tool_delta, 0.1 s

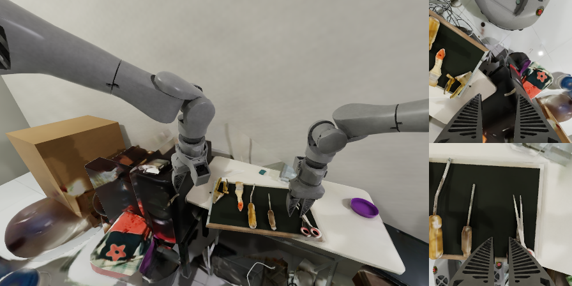R 308 549 440, 0 100 5, 100 0 -7, 29. L -92 434 463, -15 95 28, -89 -1 -45, 72. Base. Camera 616, 0 49 87, 100 -1 0

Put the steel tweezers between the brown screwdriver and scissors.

R521512498501500496504 L500500500500500500502
